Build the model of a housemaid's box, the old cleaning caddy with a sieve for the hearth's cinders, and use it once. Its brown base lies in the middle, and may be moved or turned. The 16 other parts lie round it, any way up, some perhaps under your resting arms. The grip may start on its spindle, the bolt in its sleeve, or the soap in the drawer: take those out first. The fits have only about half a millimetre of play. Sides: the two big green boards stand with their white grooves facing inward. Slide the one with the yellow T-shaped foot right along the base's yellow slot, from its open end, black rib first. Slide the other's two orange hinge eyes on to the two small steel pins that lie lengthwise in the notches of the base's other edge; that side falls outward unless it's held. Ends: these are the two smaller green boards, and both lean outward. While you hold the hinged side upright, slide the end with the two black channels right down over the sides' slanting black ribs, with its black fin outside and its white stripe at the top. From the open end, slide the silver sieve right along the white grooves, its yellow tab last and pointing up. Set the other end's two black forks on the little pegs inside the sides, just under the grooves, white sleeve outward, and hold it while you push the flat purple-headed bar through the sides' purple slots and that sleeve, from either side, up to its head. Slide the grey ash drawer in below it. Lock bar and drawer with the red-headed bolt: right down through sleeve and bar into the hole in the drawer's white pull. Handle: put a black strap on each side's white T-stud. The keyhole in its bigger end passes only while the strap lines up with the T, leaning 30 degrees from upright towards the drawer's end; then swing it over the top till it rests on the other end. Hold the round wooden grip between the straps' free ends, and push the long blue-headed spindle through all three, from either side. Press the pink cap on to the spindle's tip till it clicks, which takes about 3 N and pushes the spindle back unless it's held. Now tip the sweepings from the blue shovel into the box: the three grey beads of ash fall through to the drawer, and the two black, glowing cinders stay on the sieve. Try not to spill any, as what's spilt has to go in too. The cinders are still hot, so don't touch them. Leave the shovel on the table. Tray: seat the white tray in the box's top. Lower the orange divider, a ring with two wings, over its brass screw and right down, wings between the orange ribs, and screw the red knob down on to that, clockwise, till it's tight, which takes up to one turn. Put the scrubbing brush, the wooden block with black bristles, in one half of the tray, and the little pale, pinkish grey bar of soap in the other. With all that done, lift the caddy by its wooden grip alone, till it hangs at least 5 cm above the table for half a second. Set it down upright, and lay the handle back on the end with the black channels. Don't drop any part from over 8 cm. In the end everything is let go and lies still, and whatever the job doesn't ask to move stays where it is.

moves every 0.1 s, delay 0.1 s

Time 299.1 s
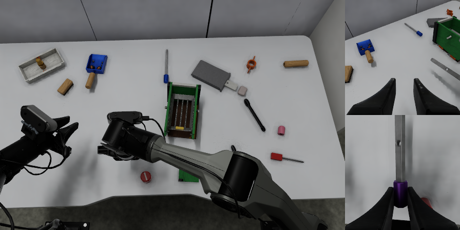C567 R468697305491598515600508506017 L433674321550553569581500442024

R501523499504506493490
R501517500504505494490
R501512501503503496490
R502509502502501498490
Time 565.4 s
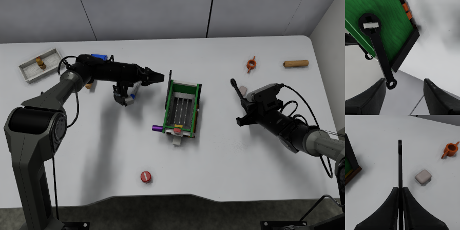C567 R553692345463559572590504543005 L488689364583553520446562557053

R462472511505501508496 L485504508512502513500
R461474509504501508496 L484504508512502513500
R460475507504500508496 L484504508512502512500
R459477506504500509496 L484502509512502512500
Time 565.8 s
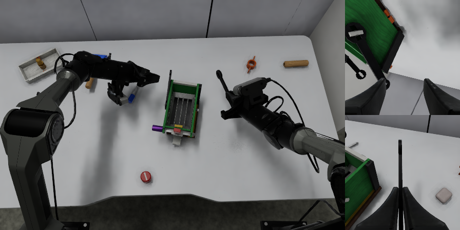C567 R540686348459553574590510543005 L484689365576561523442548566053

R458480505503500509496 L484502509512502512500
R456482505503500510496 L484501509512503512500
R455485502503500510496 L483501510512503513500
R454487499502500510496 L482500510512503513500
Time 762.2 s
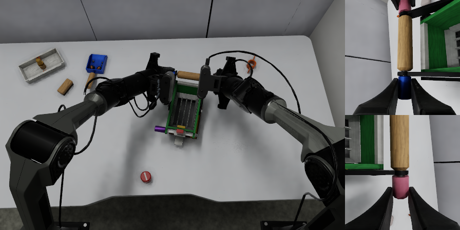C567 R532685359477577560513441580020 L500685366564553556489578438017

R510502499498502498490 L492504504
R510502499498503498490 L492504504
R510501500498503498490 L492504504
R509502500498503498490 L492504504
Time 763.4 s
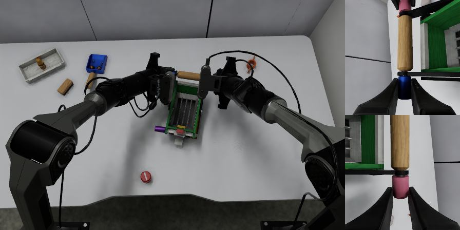C567 R532685359477577560513442580020 L500685366564553556489578439017

R509501500498502498490 L495503503
R509501500498502498490 L495503503
R509501500499502498490 L495503503
R509501500499502498490 L495503502
R510502500498503498490 L495503502
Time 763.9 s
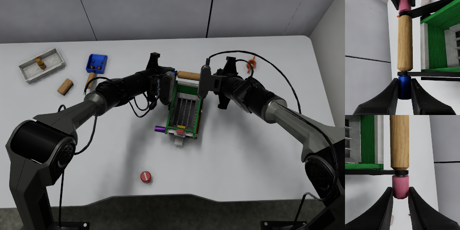C567 R532685359477577560513441580020 L500685366564553556489578439017

R509501500498502498490 L496502502
R509502500498502498490 L496502502
R509502500498502498490 L496502502
R509501500498503498490 L496502502
R510502500498503498490 L497502502
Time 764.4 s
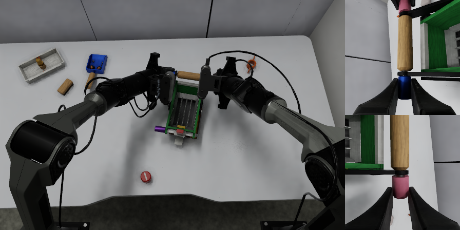C567 R532685359477577560513441580020 L500685366564553556489578439017

R509501500498503499490 L496502502
R509501500498502498490 L496502502
R509502500498502498490 L497502502
R509501500498502498490 L496502502
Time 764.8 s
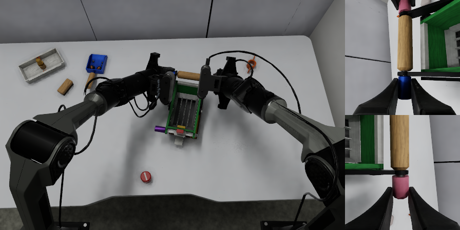C567 R532685359477577560513441580020 L500685366564553556489578438017

R509501500498502498490 L496502502
R509503500498502498490 L497502502
R507504501498502497490 L496502502
R507503501498503497490 L496502502
R508503501498503498490 L497502502
R507503501498502498490 L496502502
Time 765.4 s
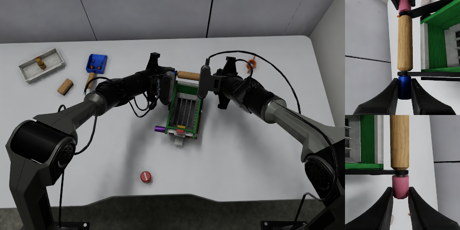C567 R532685359478577560513441580020 L500685366564553556489578438017

R507503501498502498490 L496502502
R508504501498502498490 L497502502
R508503501498502498490 L496502502
R508503501498502498490 L496502502
R508504501498502498490 L496502502
R508503501498502498490 L496502502
R508503501498502498490 L496502502
R508503501498502498490 L496502502
R508504501498502498490 L496502502
R508503501498502498490 L497502502
R507503501498502498490 L497502502
R507503502498502498490 L497501501
R506502502 L497501501
R506502502 L497502501
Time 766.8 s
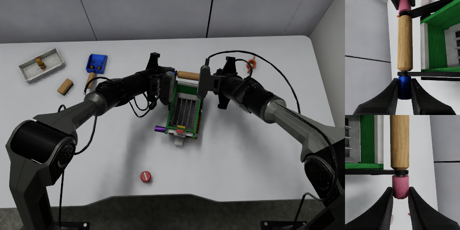C567 R532685359478577560513441580020 L500685366564553556489578438017

R507502501 L497502501
R507502501 L497501501
R507502502 L498501501
R507503501 L498501501
R507502501 L497501501
R507502501 L497501501
R508503502498502498490 L497501501
R508504503498503498490 L497501501
R508504503498503498490 L498502501
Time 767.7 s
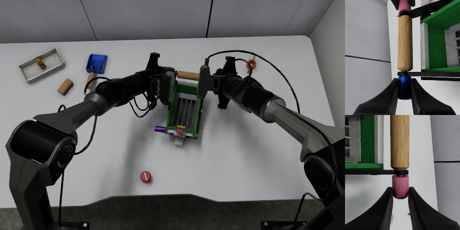C567 R532685359478577560512441580020 L499685366564553556489578438017

R508503502498503498490 L498501501
R509503502498502498490 L498501501
R509503502499502498490 L498501501
R509503502
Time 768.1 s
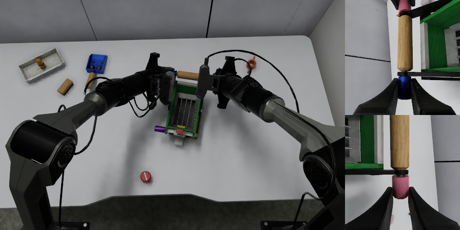C567 R532685359479578559512442580020 L499685366564553556489578438017

R509503502498503499490
R509503502498502499490 L498501501
R509503502498502498490
R509503502499502499490
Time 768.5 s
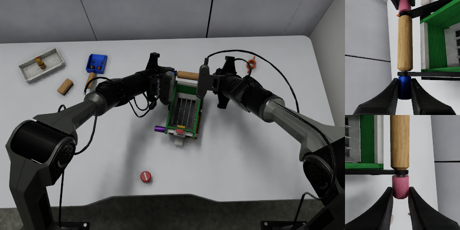C567 R532685359479578559512442580020 L499685366564553556489578438017

R509503502499503499490
R509503502499503499490
R510504501498503498490
R510504501498502498490
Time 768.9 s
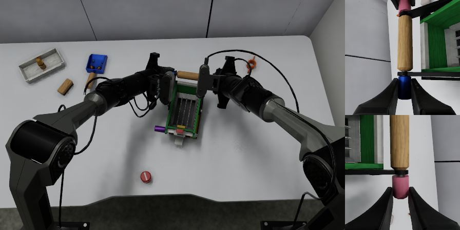C567 R532685359479578559513442580020 L499685366564553556489578438017

R510504501498502498490
R509503502499502498490
R509503501498503498490
R509503501498503499490
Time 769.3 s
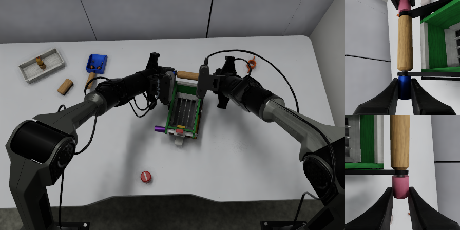C567 R532685359479578559512442580020 L499685366564553556489578438017

R508503502498503498490
R507503502498502498490
R506503502498503498490
R506503502498503498490
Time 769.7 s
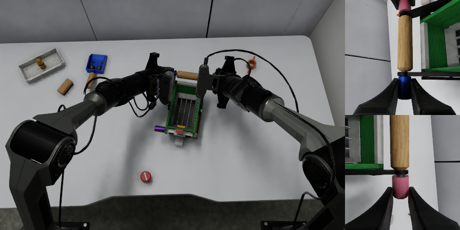C567 R532685359479578559512442581020 L499685366563553556489578438017

R505503502498503498490
R505503502499502498490
R504503502499502498490
R503503502499502498490
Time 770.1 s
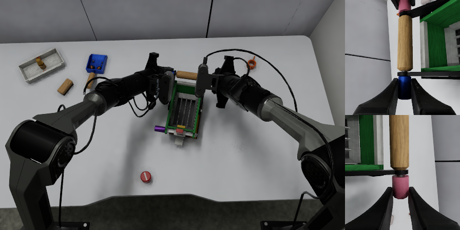C567 R531685360480578559513442581020 L499685366563553556489578438017

R504503502498502498490
R504503501 L502499499
R504502501 L502499499
R505502501 L502499499
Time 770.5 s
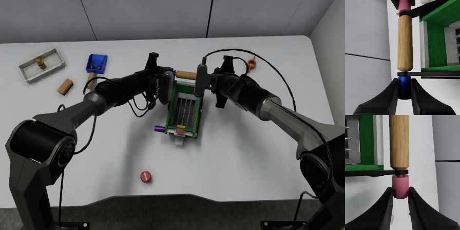C567 R531686360481579559513443581020 L498685366563554556489578438017

R505502501 L502499499
R504502501 L502499499
R504502501 L502499499
R505502501 L502499499
R505502501 L502499499
R505502501 L502499499
R505502501
R504502501 L502499499
R504502501
R504502501
R504502501
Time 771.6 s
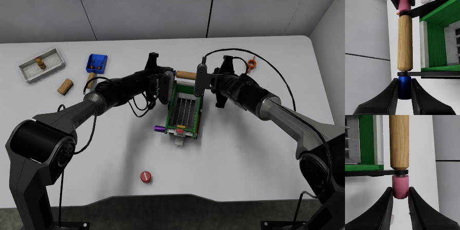C567 R531686360481579559513443581020 L498685366563554556489578438017

R504502501
R504502501
R504502502
R504502503
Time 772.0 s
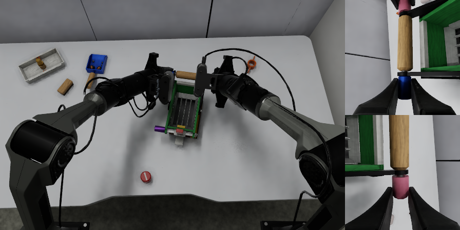C567 R531686360481579558513443581020 L498686366563554556489578438017

R504503503
R505503503
R505503503
R505503503500501500490
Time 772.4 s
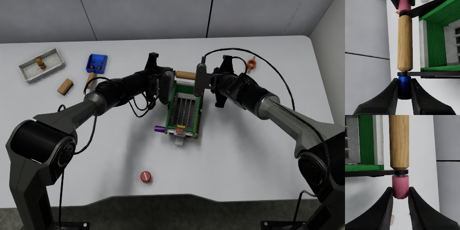C567 R531686360482579558513443581020 L498686366562554557489577438017

R505503503
R505503503
R505503503
R505503503
R505503503
R504502502 L502499499
R501502501 L503498499
R491499499502497501490 L503498499
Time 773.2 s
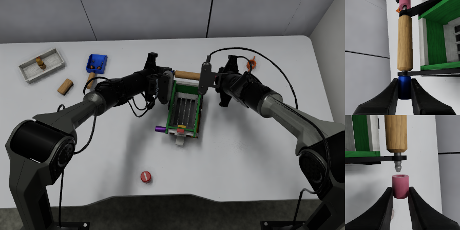C567 R536688361486581557515445582020 L497686367562554557489577438017

R485496498502496502490 L504498498
R483496498502495502490 L504499498
R482496497502495502490 L504498498
R481496497502495502490 L504499498
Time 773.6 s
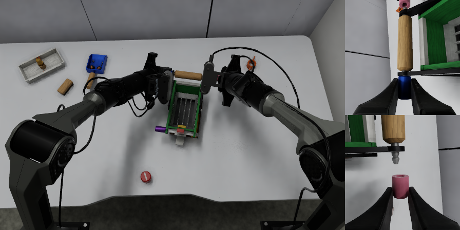C567 R538688362487581557515445582020 L497686367562554557489577438017

R482496497502496503490 L504499498
R482496497502496503490 L504498498
R482496497502496503490 L504498498
R482496497502496503490 L504498498
R482496497502496503490 L504499498
R484496498502496502490 L504498498
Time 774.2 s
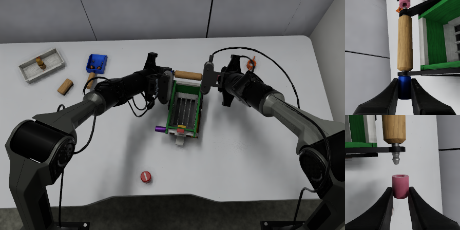C567 R537688362486581557515445582020 L497686367562554557489577438017

R487497498502497502490 L504498498
R492498499 L504499499
R495498499 L504499499
R496499499 L504499498
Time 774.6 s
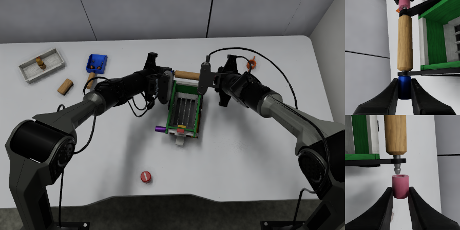C567 R535688362484580558514444582020 L497686367562554557489577438017

R496499499 L504498498
R496499499 L503499498
R496499499 L504499498
R496499499 L504499499
R496499498 L504498499
R497499499 L503498499
R498499499 L504498499
L504499499
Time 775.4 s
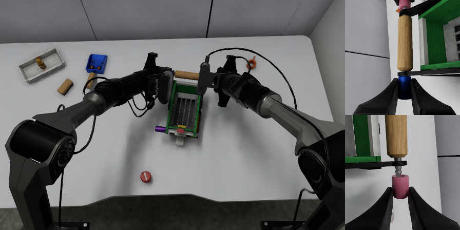C567 R534688361483580558515444582020 L497686367562554557489577438017

L504498499
R502499499 L503498499
R505498498 L504499498
R505498499 L504498499
R505497499501500499490 L503498499
R504498499 L503499499
R504497499 L503499499
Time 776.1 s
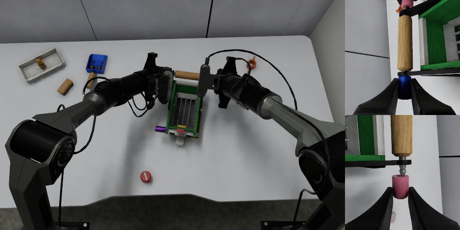C567 R534688360483580557514444582020 L497686367562554557489577438017

R504497500 L504499499
R503496501 L504498499
R503496501 L504499498
R502496501 L504499499
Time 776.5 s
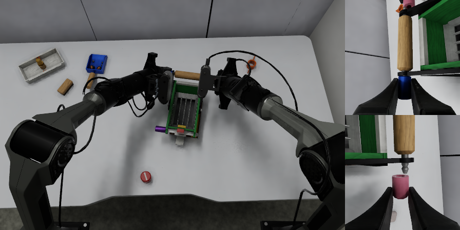C567 R535689360483580557514444582020 L497686367562554557489577438017

R502496501 L503498499
R503495502 L503498499
R503495502 L504499499
R503496502 L504499499
R502496501 L504499499
R502496501 L504498499
R502496502 L503498499
R503495502 L503498499
R504495502 L503499499
R506494503 L503499499
R505494503 L503499499
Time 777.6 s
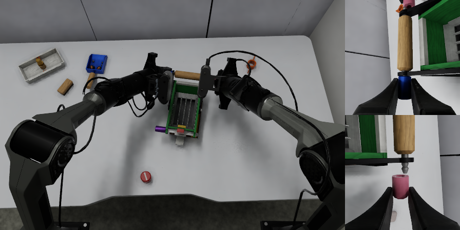C567 R535689360483580557514444582020 L497686367562554557489577438017

R504495502 L503498499
R504495502 L503499499
R503495502 L503499499
R503495502 L503499499
